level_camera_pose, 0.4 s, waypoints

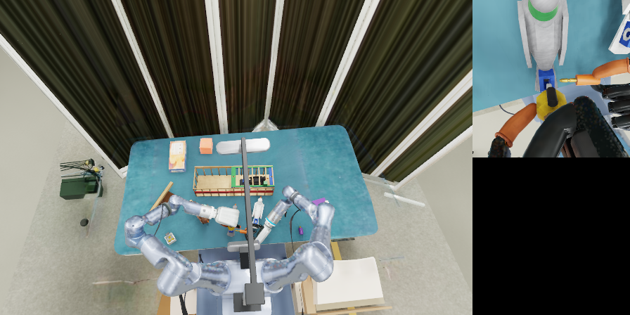R 21 1299 325, -59 70 39, -10 42 -90, 15, tips -34 96 110, -57 110 137, -43 77 79, -57 76 66, -73 78 57. L -49 1243 341, 6 95 -31, 97 -12 -19, 33, tips 14 93 121, 35 127 142, 30 84 80, 44 81 69, 59 84 56. Camera 1354, -2 86 51, 100 2 0
R505825331441570539490542410015t500500500i500500500m500500500r500500500l500500500 L488811335506595469597488481033t500500500i500500500m500500500r500500500l500500500

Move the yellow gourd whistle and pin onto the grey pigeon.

R505825332440570540490542410000 L488811335506595469597488481000
